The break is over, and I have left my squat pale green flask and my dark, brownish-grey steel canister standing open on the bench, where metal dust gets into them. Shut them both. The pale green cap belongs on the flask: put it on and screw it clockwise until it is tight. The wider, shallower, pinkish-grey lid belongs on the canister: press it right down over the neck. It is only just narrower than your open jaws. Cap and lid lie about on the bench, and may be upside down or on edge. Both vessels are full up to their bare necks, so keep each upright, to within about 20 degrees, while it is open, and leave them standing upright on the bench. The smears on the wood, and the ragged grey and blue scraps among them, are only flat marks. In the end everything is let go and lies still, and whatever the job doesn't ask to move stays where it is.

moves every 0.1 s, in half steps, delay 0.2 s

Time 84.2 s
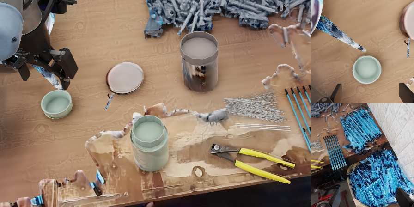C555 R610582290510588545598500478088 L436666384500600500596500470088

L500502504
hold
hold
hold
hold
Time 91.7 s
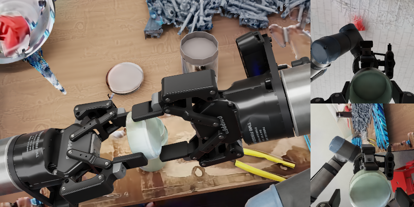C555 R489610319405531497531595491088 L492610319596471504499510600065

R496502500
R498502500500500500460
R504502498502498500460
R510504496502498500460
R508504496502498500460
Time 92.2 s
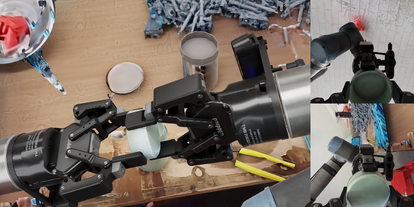C555 R488611319405531497531595491066 L492610320596471504499510600065

R508504496
R508504498
R506504498
R506504498
R506504498
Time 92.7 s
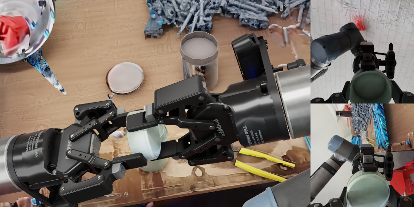C555 R488611318405531496531595492066 L492610319595471503499510600065

R506504498 L502500502500498502523
R506504498 L500500500500500500523
R506504498 L500500500500500500523
R506504500 L508500496500500500523
R504504500 L516502489500500500521
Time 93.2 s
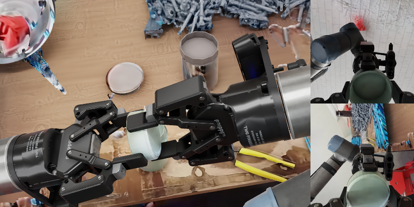C555 R489611318405531496531595492066 L492610319596471503499510600066

L516502489500500500505
L514504491
L508502494
L504500496
L502500498
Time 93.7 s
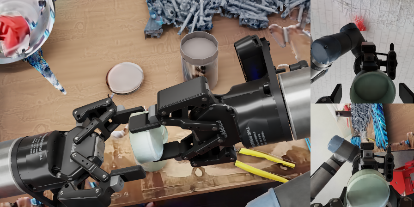C555 R489612318405531496531595492066 L494610318596471503499509600088

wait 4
L498500500
L494502500
R504498500 L478510501504500500500
R506498500 L460516502508498502500
R512496499 L444534511530494507500
R516494499 L433550517553490512500
R514492499 L437568531591486520500
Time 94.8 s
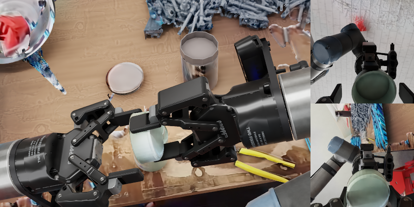C555 R490612318405531496531595492066 L491612318596471503499507600088

R512494499 L446584541621482524500
R506504506498504494490 L456596552650480529500
R502514510495506486490 L463602560668480532500
R495540526488512466490 L469606565678482532500
R490564539484516449490 L471608567684486532500
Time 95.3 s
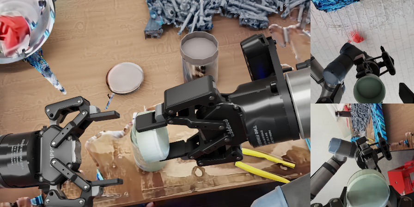C555 R491612319405532497532594491066 L483623323598482498493452587088

R484588553483518427490 L471608569688492531500
R483608563482520409490 L473608569688496531500
R483624569485516391490 L475608569690502531500
R483634575488510376490 L475608569690508531500
R486636577494502368490 L475608569688512531500
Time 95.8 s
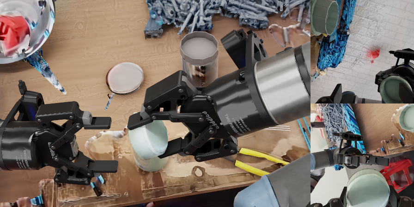C555 R489625327421562501560577479066 L479639333600503497503400508088

R486638579498492362490 L475608569688518531500
R489620569502488376490 L475606567684522534500
R491600558503484392490 L477604565680524534500
R494568542504486422490 L481590557658524531500
R495544528504490448490 L482578551637522528500
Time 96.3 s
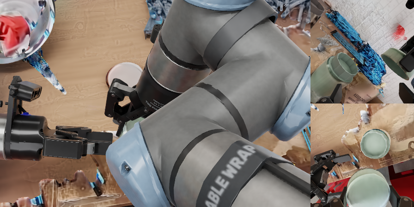C555 R486645338477597498595522478066 L476656343598521501514440421088

R497524516503492470490 L488556537599516519500
R496512508501496484490 L491538524569512515500
R498506504502498492490 L495524514540508508500
L496514508522504505500
L498508504510502502500
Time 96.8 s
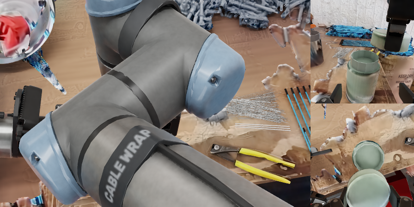C555 R486651341499600499598501482066 L474665349595530508510495401088

L500504502
hold
hold
hold
hold
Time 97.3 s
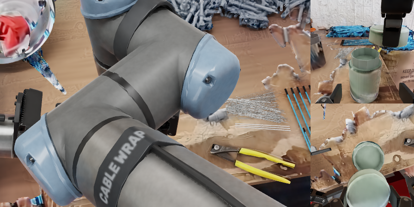C555 R486651342500600500598500482065 L473666350595531508509500400088

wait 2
R500500502 L502502500
R500500504 L502502502
R505506518 L514512503
R509510532 L524520507
R516518545 L541530510
R521522557 L553536512
R518526551 L559536511
R516528545 L561534511
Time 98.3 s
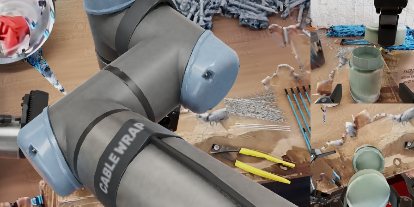C555 R487652346500600500598500482065 L477669351595531508509499400088

R511530532 L558530509
R507530520 L556524507
R504532510 L554522506
R502532506 L554518504
R502532502 L548516504
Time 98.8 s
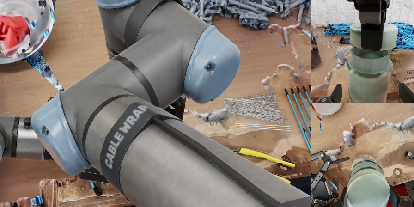C555 R488657351500600500598500482065 L486673352595531508509499400088

R502532500 L544514504
R502524500 L532510503
R502518500 L524508501
R502512500 L514504501500500500460
R502508500 L508502500500500500460
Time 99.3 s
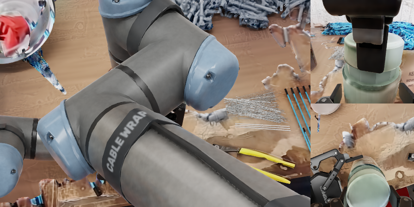C555 R489661351500600500598500482065 L492675353595531508509499400088

R502504498 L504502500500500500460
hold
L502500500500500500460
L500500500500500500460
L500500500500500500460
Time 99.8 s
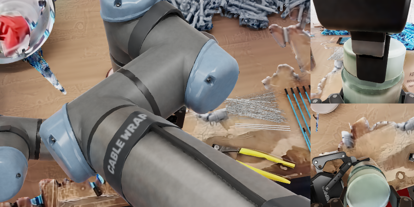C555 R489662351500600500598500482065 L493676353595530508509500400070

L500500500500500500460
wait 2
R498498500498516500490
R498498500500534500490
R498500500500550500490
R498502500500560500490
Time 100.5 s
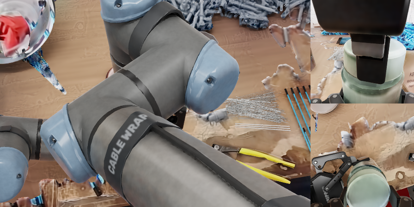C555 R489662351500600500598500479065 L493676353595530508509500400070

R496502502500566500490
R498504502500568500490
R498506502500570500490
R498506502500570500490
R498506502500572500490
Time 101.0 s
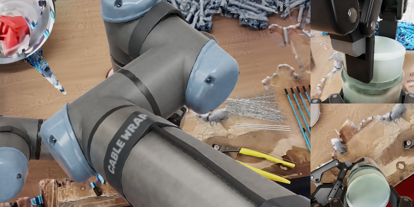C555 R489662351500600500586500449065 L494676353595530508509500400070

R498506502500572500490
R498506502500572500490
R498506502500570500490
R498506502500570500490
R500506502500570498490
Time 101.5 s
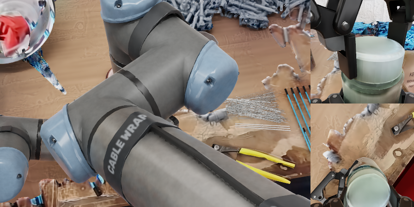C555 R488662351499600500561500421065 L494676353595530508509500400070

R500504502500570498490
R500504502500572498490
R500504502500572498490
R500504502500572498490
R500502500500570500490
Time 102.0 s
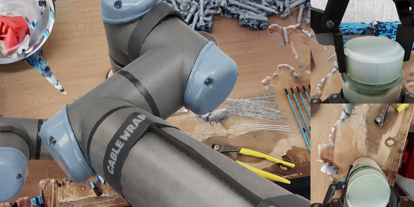C555 R488663352499600500528500404065 L494676353595530508509500400070

R500502500500570500490
R502504500498570500490
R502504500498570500490
R502504500498572500490
R502506500498572498490
